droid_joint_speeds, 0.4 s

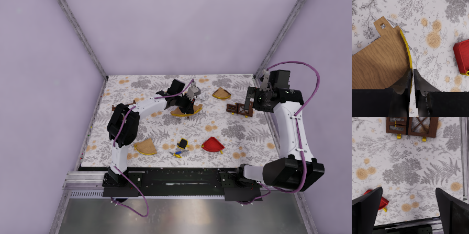R joints -10 77 80 -59 0 1, 303 -361 233, 56 -11 -82, -19 -98 0, 83. L joints -37 119 91 -19 33 10, 363 -71 107, 14 -78 -61, -89 -38 27, 4. Camera -121 10 858, 51 2 -86, 1 -100 -2

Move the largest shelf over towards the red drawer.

[0.00, 0.00, 0.00, 0.00, 0.00, 0.00, 0.00, -0.24, 0.10, -0.01, 0.26, -0.17, -0.21, 1.00]
